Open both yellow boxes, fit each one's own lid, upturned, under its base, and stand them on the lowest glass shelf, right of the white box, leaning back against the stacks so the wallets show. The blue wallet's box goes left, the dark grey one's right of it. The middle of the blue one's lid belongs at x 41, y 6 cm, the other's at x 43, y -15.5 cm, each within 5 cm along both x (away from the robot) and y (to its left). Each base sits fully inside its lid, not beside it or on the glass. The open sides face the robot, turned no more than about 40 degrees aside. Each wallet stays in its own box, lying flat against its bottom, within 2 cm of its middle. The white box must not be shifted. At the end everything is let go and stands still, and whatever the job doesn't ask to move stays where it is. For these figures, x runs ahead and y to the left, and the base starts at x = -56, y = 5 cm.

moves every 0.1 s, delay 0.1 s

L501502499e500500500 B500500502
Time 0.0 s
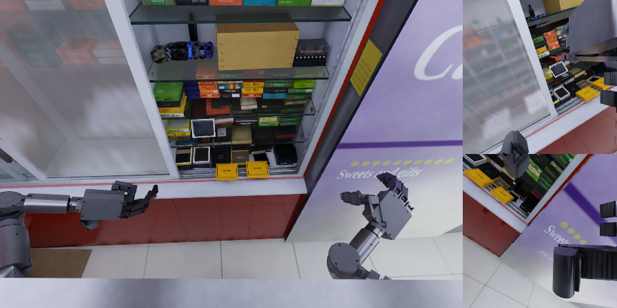C551 R608662343483568571402495480124e603629238 L402666351470546584595506531129e385625261 E500550

R499500498 L507508493498503502500e502501498
R499500498 L510516488497505504500e502501497
L513524484496507506500e502501495
L516530478494510508500e502501495
L517536472493512510500e502502493
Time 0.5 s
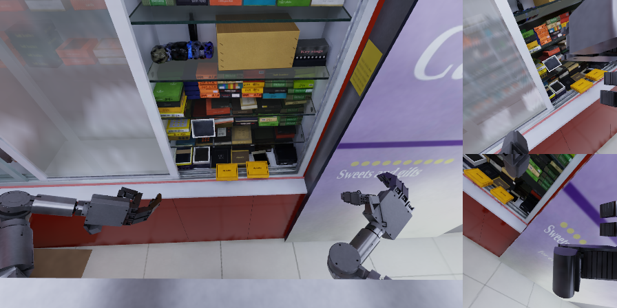C551 R608662343483568571402495480124e603629238 L405674347473547584596515523129e385625261 E500550

L516541467493514512500e502502492
L515545460493517514500e503502491
L513546454493519516500e503502490
L510546449492522517500e502502489
L506546445492524517500e501501490
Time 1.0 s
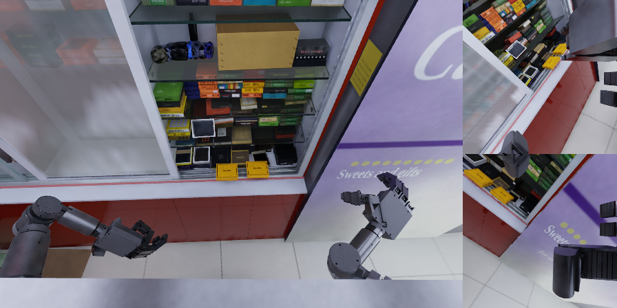C551 R608662343482568571402495480124e603629238 L411700324487553584588545486129e385625256 E500550

L501544442493527517500e501501488
L494541440494530518500e501501488
L488538440494532519500e501501487
L483533441494534518500e500501487
L478528446495536517500e499500487
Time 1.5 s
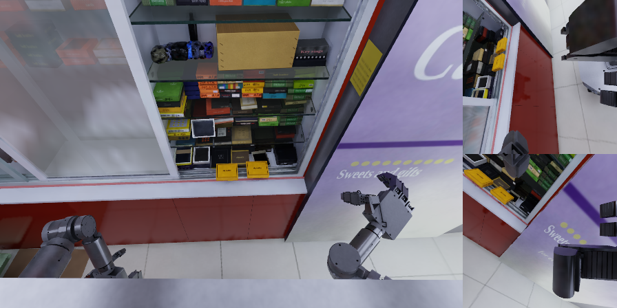C551 R608662343482568571402495480124e603629238 L405721295514561578545566440129e385626251 E500550

L475523451495538517500e499500487
L474517457495539516500e499500487
L473513464496541515500e498499486
L474509471496542514500e496499486
L477506478496542512500e496499487
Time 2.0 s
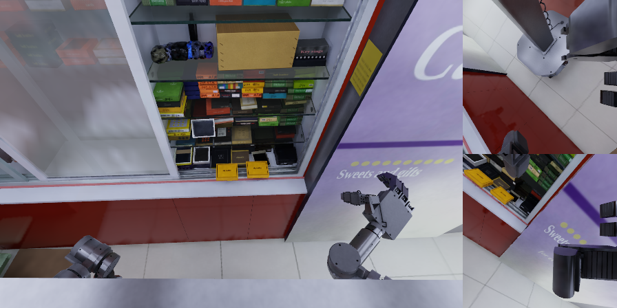C551 R608662343482568571402495480124e603629238 L389730275543575550470564429129e383625244 E500550

L481503485496541511500e496498488
L486500491497541511500e496498489
L493498496497541510500e496498489
L499497498497540509500e496498490
L505497500498538508500e496498491
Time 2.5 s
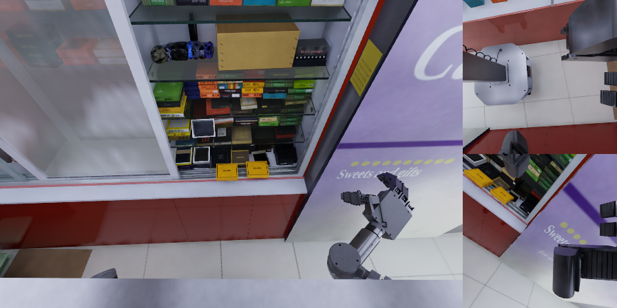C551 R608662343482568571402495480124e603629238 L381730273549587507417549473129e380624239 E500550

L510496502499536507500e496498491
L515495501499534507500e496498492
L518495500499531506500e497498493
L519496499499529505500e496498494
L520496498500526504500e496498495
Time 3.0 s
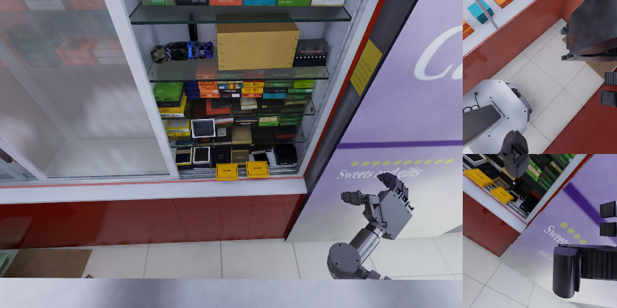C551 R608662343482568571402495480124e603629238 L387727275532593479412537529129e377623236 E500550

L520496497500522503500e497499495
L519496496500518502500e498499495
L517497496500514501500e498499496
L513498495500510501500e500500497
L509498495500505500500e501500498
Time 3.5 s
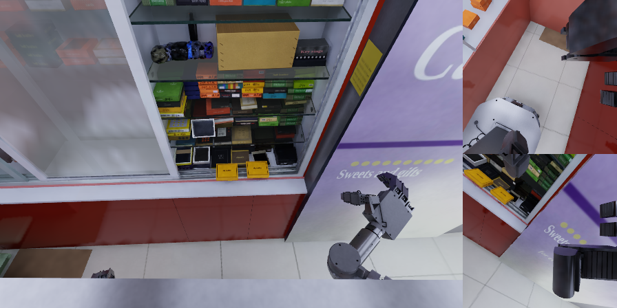C551 R608662343482568571402495480124e603629238 L395725275519594472424532557129e375622234 E500550

L505499495e501500498
L503500496
L503501496
L504501496
L503500496
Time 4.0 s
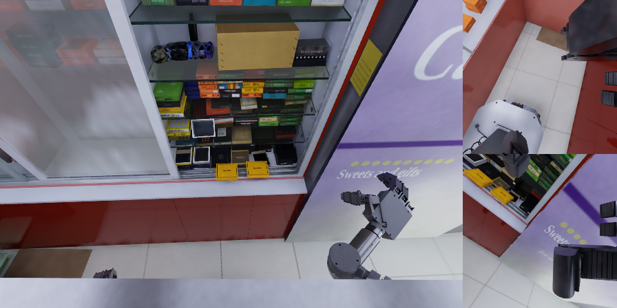C551 R608662343482568571402495480124e603629238 L395725274518594472425532558129e375622234 E500550

L503500497
L503500497
L503500496
L503500496
L503500496
L503500496
L503500496
L503500496
L502500498
L502500498
L502500497
L501500498
hold
B504497496
B508495492
B512492488
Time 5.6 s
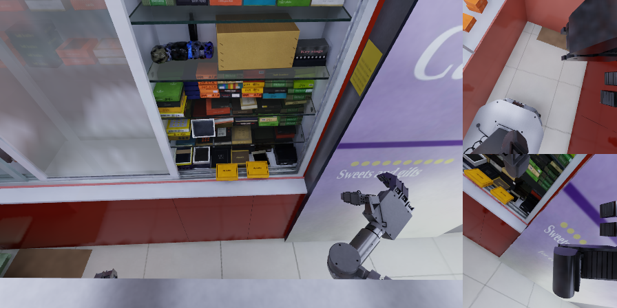C551 R608662343482568571402495480124e603629238 L396725274519594471425532558129e376622235 E500550

B515490487
B517489485
B517489485
B517488484
B517488484
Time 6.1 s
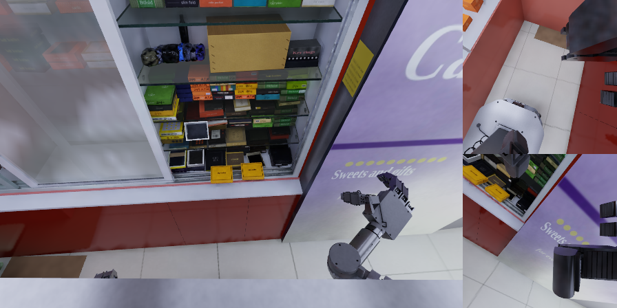C551 R618665344482568571402495480124e613632239 L406728274519594471425533558129e386625235 E500550

B517488484
B517489484
B517489484
B517489484
B517489484
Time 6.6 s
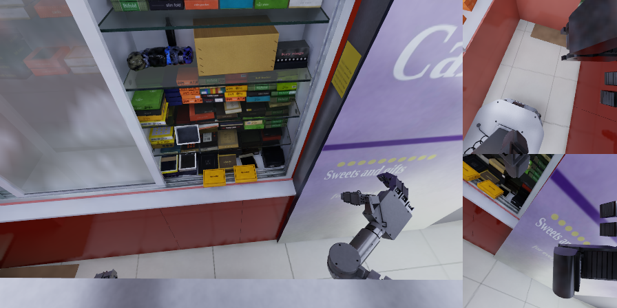C550 R613665342482568571402495479124e608632237 L401728270519594471424533557129e381625230 E500550

B517489484
B517489485
B517489484
B516488484
B516488484
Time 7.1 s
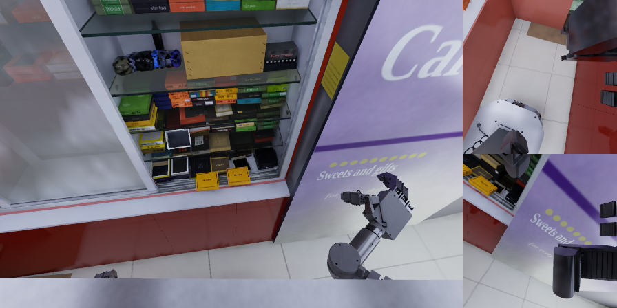C550 R612665342482568571402495480124e608632237 L400728272519594471425533557129e380625232 E500550

B516488484
B517489484
B517489484
B517489484
B517489484
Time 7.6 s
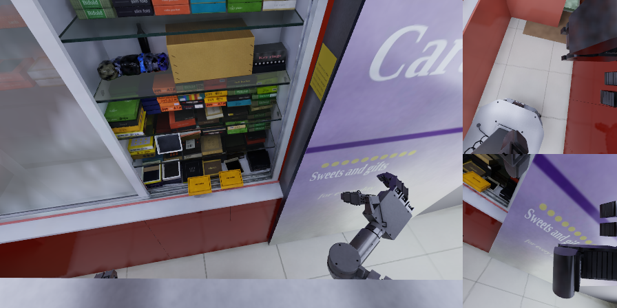C550 R616662343482568571402495479124e611629238 L404725272519594471425533557129e384622232 E500550

B517489484
B517489484
B517489484
B517489484
B517489484
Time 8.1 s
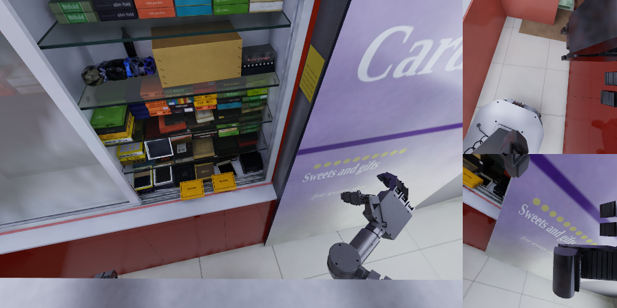C551 R614667343482568571402495480124e609634238 L402730272519594471425533557129e382627232 E500550

B517489484
B517489485
B517489484
B517489484
B517489484
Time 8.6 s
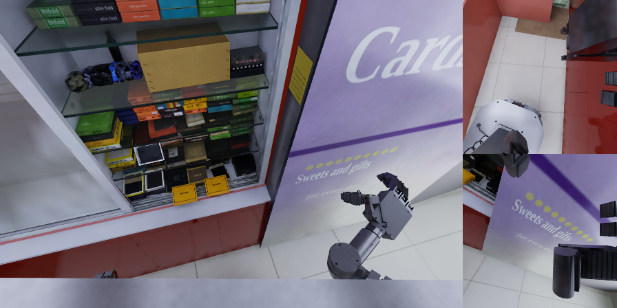C550 R614661341482568571402495480124e609627236 L402724270519594471425533557129e382621231 E500550

B517488484
B517488484
B517489484
B517489484
B517489484
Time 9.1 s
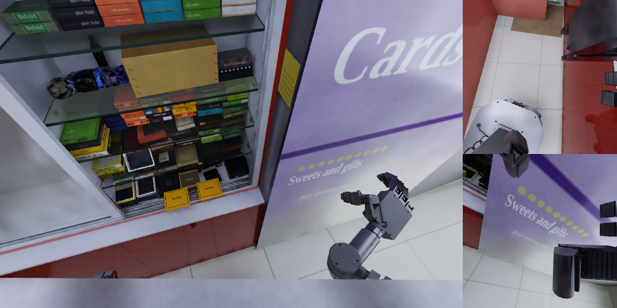C551 R610668340483568571402495481124e604635235 L397731271518594471425533558129e377628232 E500550

B517489484
B517489484
B517489484
B517489484
B517489485
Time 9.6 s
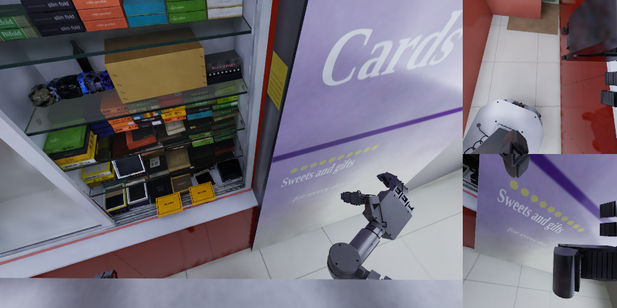C551 R617663344482568571402495480124e613630239 L405726273519594471425533557129e385623234 E500550

B517489485
B517489484
B517489484
B517489484
B517489484
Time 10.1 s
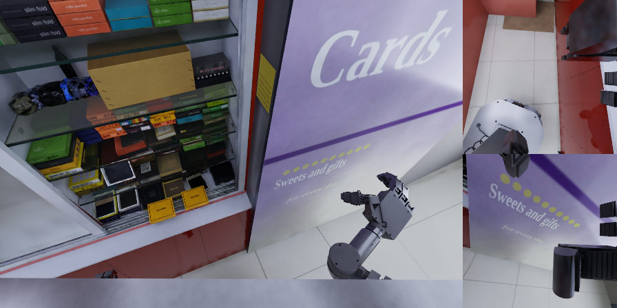C550 R615664339482568571402495480124e610631234 L403728269519594471425533558129e383624230 E500550

B517489484
B517489484
B517489484
B517489484
B517489484
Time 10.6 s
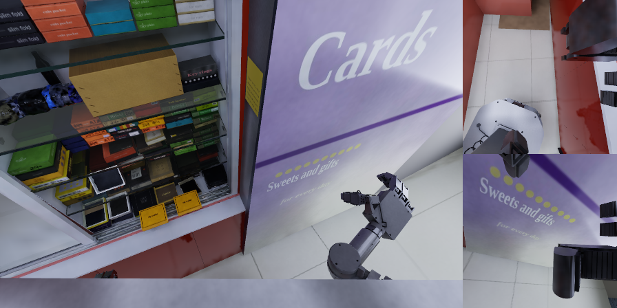C550 R610666345483568571402495481124e604633240 L397729277518594471425533558129e376626237 E500550

B517489484
B517489484
B518489484
B518489485
B518489484
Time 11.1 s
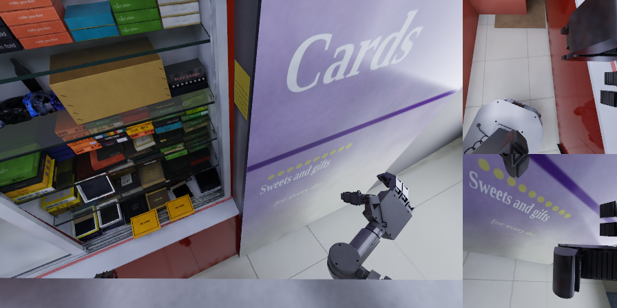C550 R614660346482568571402495480124e609627241 L401724276519594471425533557129e381620237 E500550

B517489484
B517490484
B517490484
B517490484
B517489484
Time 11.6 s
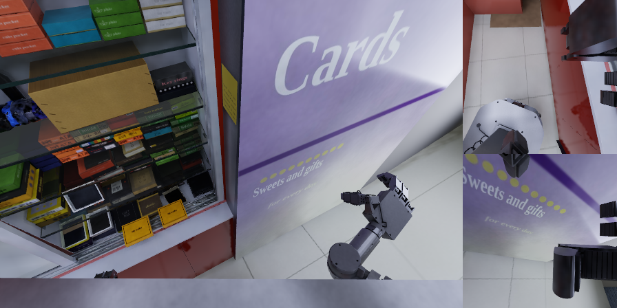C550 R613665342482568571402495480124e608632237 L400728273519594471425533558129e380625233 E500550

B517489484
B517489484
B517489484
B517489484
B517489484
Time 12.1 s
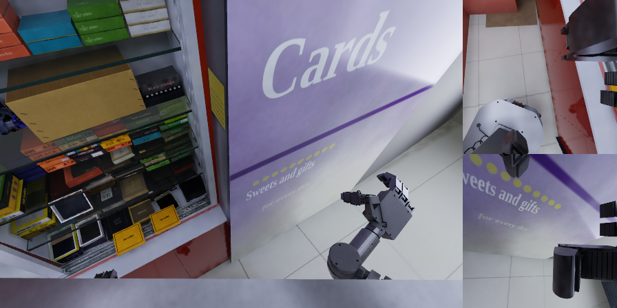C551 R611667342482568571402495480124e606634237 L399730272519594471425533557129e379627232 E500550

B518489484
B518490484
B518490484
B517490485
B517489485
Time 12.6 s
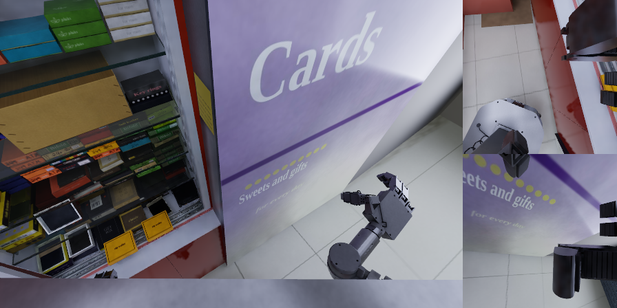C551 R613666340482568571402495480124e608633235 L401729269519594471425533557129e381626230 E500550

B517489484
B517489484
B517489484
B517489484
B517490484
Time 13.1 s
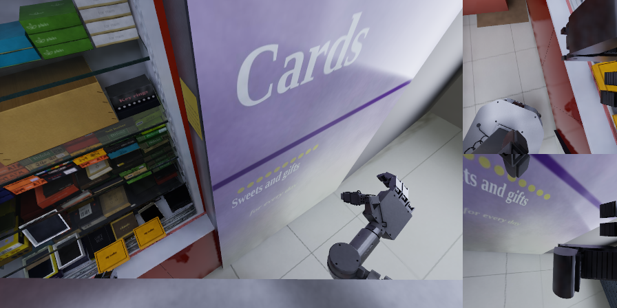C551 R611664338483568571402495480124e606631233 L399727269519594471425533558129e378624230 E500550

B518490484
B518490484
B518489484
B517489484
B517489484
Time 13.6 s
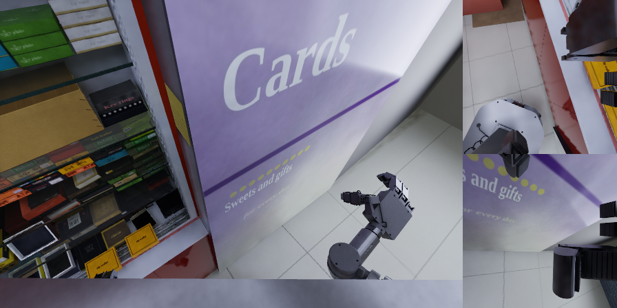C551 R613663342482568571402495480124e608630237 L401727271519594471425533557129e381623231 E500550

B517490484
B517490484
B517490484
B517489484
B518489485
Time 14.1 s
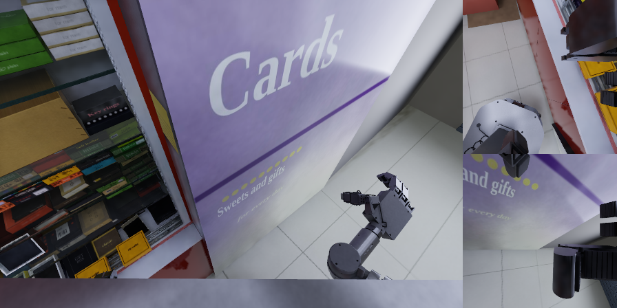C550 R611663342483568571402495481124e605630237 L399726274518594471425533558129e378623235 E500550

B518489484
B514492489
B509495493
B505498496
hold
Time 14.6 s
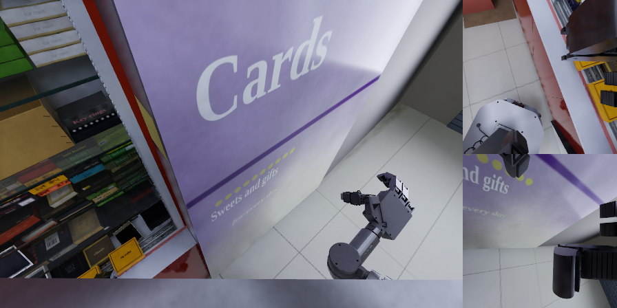C550 R612665340481568571402495478124e609632235 L401729267519594471424533556129e382626226 E502550

hold
hold
hold
E672492
E672492
E626497
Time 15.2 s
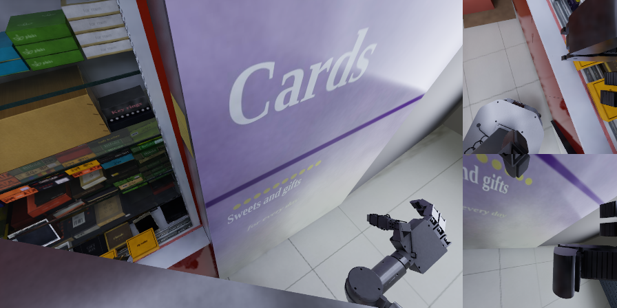C550 R625665322493568573400495495124e604632219 L405728285514594469434533568129e378625249 E512549

E556499
E512500
hold
hold
L500506499504500500500
L500512499507500500500
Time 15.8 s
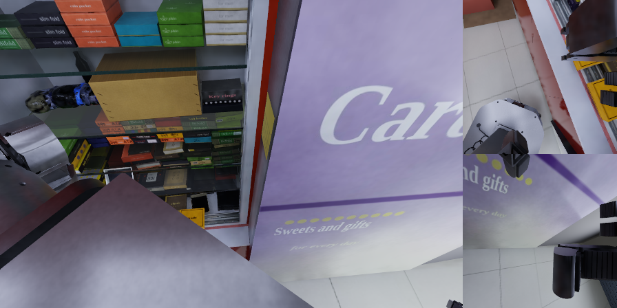C549 R651667260526568569408495539124e587634176 L437731323499594467471532590129e399627300 E534549

L499514498508500501500
L501514497508500501500
L502509496505501501500
L499509497505501502500
L503512498507500500500
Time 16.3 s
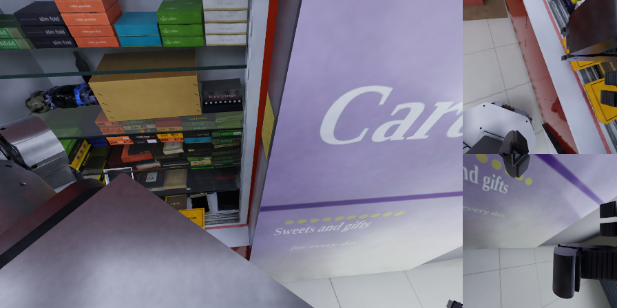C549 R651667260526568568408495539124e588635176 L436737322499598479471520594129e417631287 E534549

R500502500 L502514498506500500500
R500503500 L502511498506500500500
R500503501 L500513498507500500500e497523486
R500502500 L500511498505500500500e497521487
R499503500 L500512498506500500500e499521487
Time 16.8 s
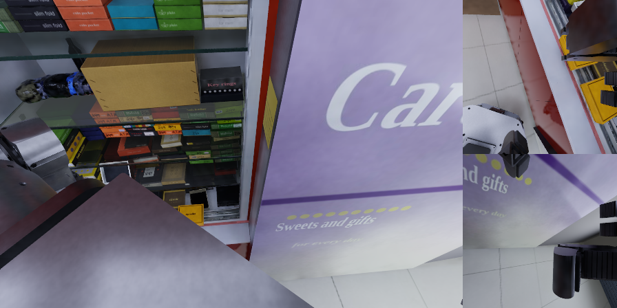C549 R652654259526568568408495539124e589633172 L438729320499599490470510595129e424629279 E534549

R499502500 L498513499505500500500
R500503500 L501511499505500500500
R500502500 L501512499507500500500e502522488
R500502500 L500513499505500500500e503523485
R500502501 L500511498505500500500
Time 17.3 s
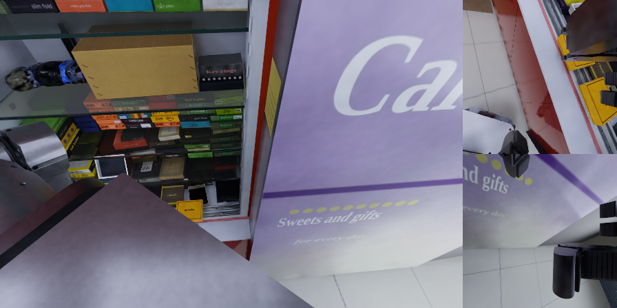C549 R651644262525568569408495538124e590635173 L436725321499600500469499595129e422630275 E534549

R500502501 L499508499504500501500
L499510498505500500500
L500512499506500500500
R500503500 L501513498507500500500
R500503500 L501512498507500500500
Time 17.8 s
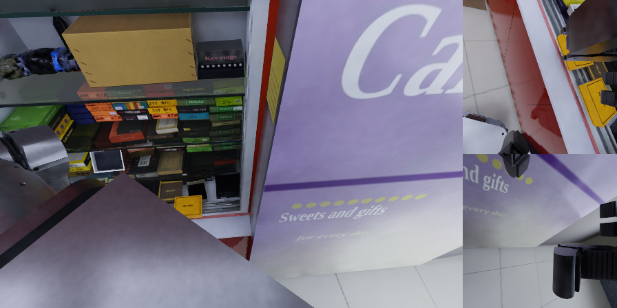C549 R653631263525569568408495538124e592633174 L439716321499600509469491595129e426628272 E534549

R500502500 L500512498506500500500
R500502500 L500511499506500500500
R500502501 L500509499504500500500
R500502501 L500508499503500500500
L500507499503499500500
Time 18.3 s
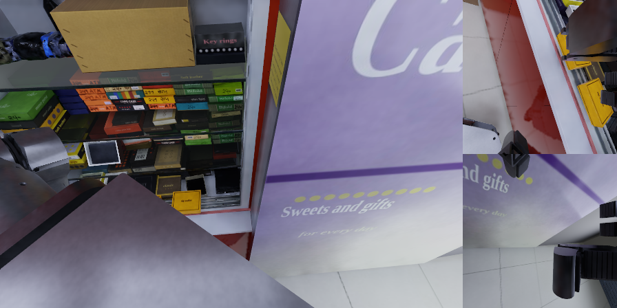C549 R651621260525569568408496539124e590633173 L437709319499599517470483594129e425627268 E534549

L500507499503500500500
R500502500 L501507500503500500500
L500506500503500500500
L500505499
L500505499502500500500
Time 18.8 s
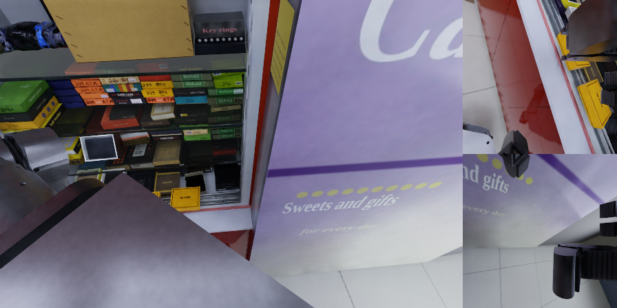C549 R648612262525568569408496538124e589631178 L434703319499597522469478593129e422624267 E534549

L500504500
R500502500 L500505500
L500503500502500500500
Re500511506 L500504499e495510498
L500505499502500500500
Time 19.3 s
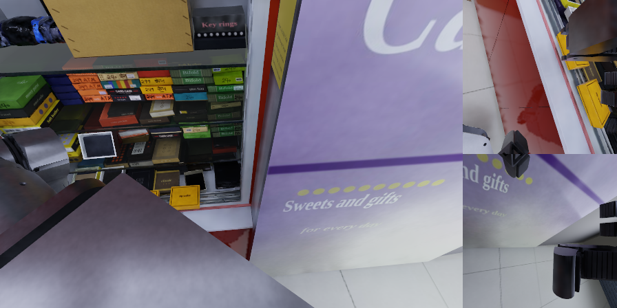C549 R652611261525568569408496538124e592634178 L437704318499597525469475592129e426627266 E534549

L501503500e496508500
L500504500
L500503499502500500500e495508500
Re500508505 L500503499e498508501
R500502501 L501505499
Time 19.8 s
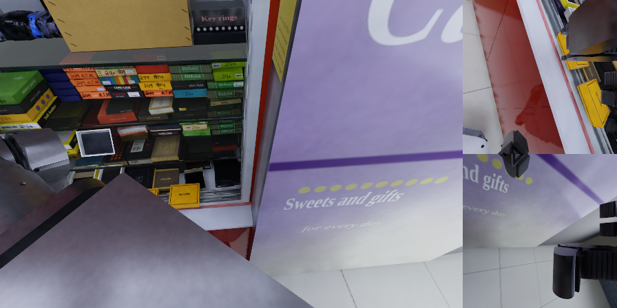C549 R653607259524569569407496537124e594634177 L439701313498596528468473591129e427626261 E534549

L500503501502499500500
L500503500
L500503500
hold
hold
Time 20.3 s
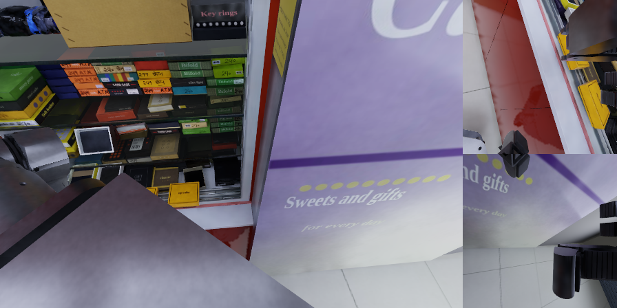C549 R652604263525568569407496537124e593633183 L438699318498596529468472590129e426626267 E534549

hold
L499501508e498502503
L496502530503499501500e491505511
L495501556505497502500e484508523
L499500572505496501500e478510533
L505499578503497499500e476509541
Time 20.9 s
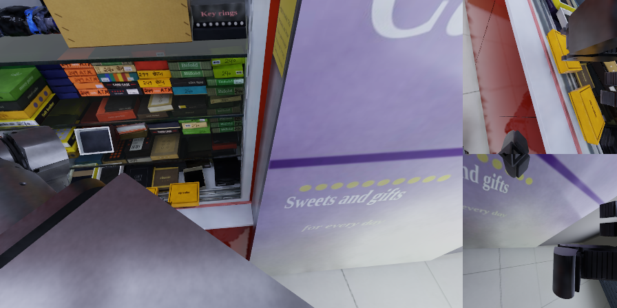C549 R652604263525568569407496537124e593633183 L437699338495594535465466587129e420627275 E534549

L514499574499500498500e472506543
L520500562495503498500e471502543
L523500547493505499500e475499540
L521501531493506500500e482497532
L514501516496505500500e490498519
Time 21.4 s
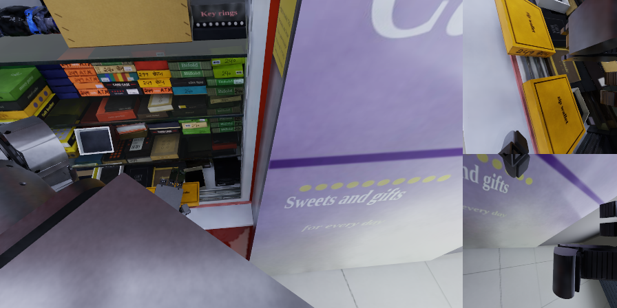C549 R652604263525568569407496537124e593633183 L447698368498596528469473591129e409629294 E534549

L505501506e498500507
hold
hold
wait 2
L497504502498499500500e497500502
L492510505492497500500e489498506
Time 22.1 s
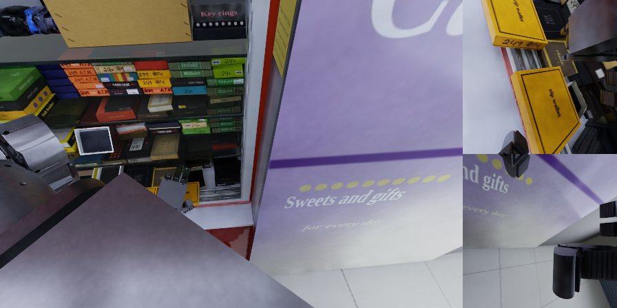C549 R652604263525568569407496537124e593633183 L448699370499597526470475592129e405628299 E534549

L489516507486496500500e479495511
L493518505482497498500e475493514
L502515500481500497500e475491515
L509509496484503497500e478492513
L508504496490503497500e486494508
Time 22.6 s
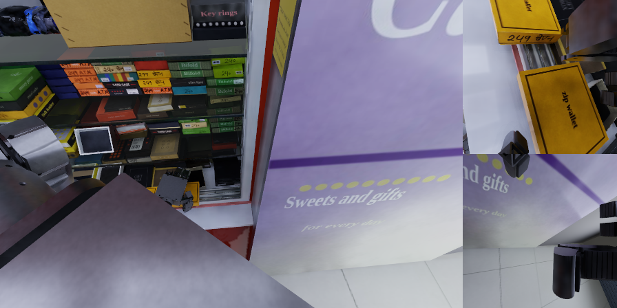C549 R652604263525568569407496537124e593633183 L448706371501600496469505595129e396625304 E534549

L503502498496502498500e494498503
hold
hold
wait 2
L500500500500500500492
L500500500500500500492
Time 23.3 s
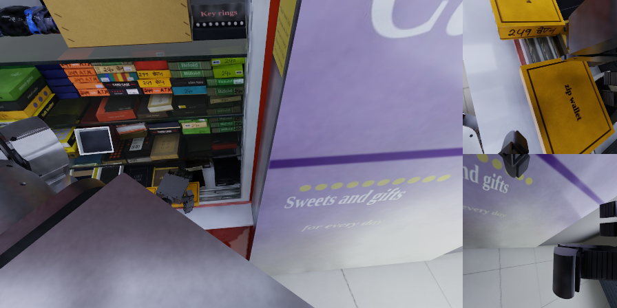C549 R652604263525568569407496537124e593633183 L448706371503600492470509595119e393623306 E534549

L500501500500500500484
L500501500500500500484
L500501500500500500493
L500501500500499500484
hold
